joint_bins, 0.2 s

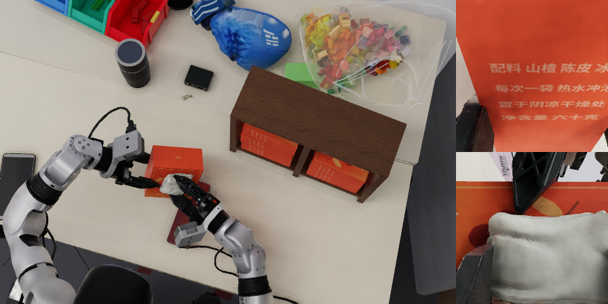R joints -29 -29 15 -2 -20 -33 27, 300 13 159, 38 92 5, 32 -18 93, 56. L joints -64 54 -26 4 -47 62 -60, 316 65 147, 15 -81 -56, -89 -36 29, 49. Camera 42 -174 1392, 28 8 -96, 30 -95 0

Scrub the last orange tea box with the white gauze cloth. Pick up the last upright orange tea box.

140 134 133 138 107 114 109 50 128 128 128 128 128 128 128 19
